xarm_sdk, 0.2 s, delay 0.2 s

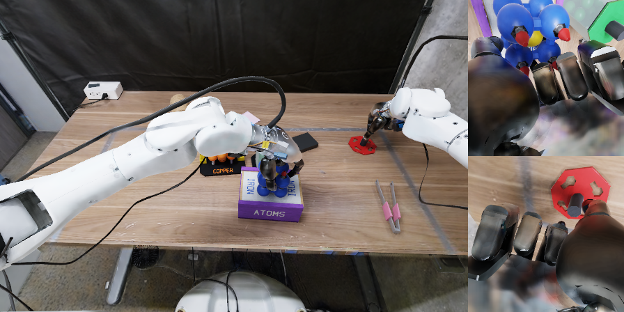R 672 -431 56, 0 0 -100, -84 55 0, 38, tips -24 -136 242, -22 -187 243, -3 -138 146, 20 -138 142, 36 -148 131. L 412 -87 135, 2 0 -100, 67 -74 2, 47, tips -33 139 231, -33 194 232, -6 148 137, 11 154 131, 27 162 117. Camera 30 23 631, 68 1 -73, 1 -100 -1
right.set_servo_cartesian([671.7, -431.5, 55.7, 179.9, 0.3, -123.1])
right.set_gripper_position(344)
right.move_thumb(-24.2, -136.2, 241.6)
right.move_index(-22.3, -187.4, 242.6)
right.move_middle(-3.1, -138.5, 145.8)
right.move_ring(20.1, -137.6, 141.8)
right.move_little(36.1, -147.8, 130.5)
left.set_servo_cartesian([412.2, -86.6, 135.4, 179.1, -0.7, 42.2])
left.set_gripper_position(415)
left.move_thumb(-33.5, 138.8, 231.3)
left.move_index(-33.2, 194.2, 231.6)
left.move_middle(-6.1, 148.2, 136.7)
left.move_ring(10.7, 154.3, 130.6)
left.move_little(27.2, 162.1, 117.4)

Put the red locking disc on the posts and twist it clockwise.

right.set_servo_cartesian([671.5, -431.4, 37.5, 179.6, 0.1, -123.1])
right.set_gripper_position(364)
right.move_thumb(-23.9, -137.0, 241.5)
right.move_index(-22.1, -186.8, 242.5)
right.move_middle(-3.0, -138.4, 145.9)
left.set_servo_cartesian([412.2, -86.6, 135.4, 179.0, -0.7, 42.2])
left.set_gripper_position(446)
left.move_thumb(-33.2, 139.4, 231.2)
left.move_index(-33.1, 193.8, 231.5)
left.move_middle(-6.0, 148.2, 136.8)
left.move_ring(10.7, 154.4, 130.5)
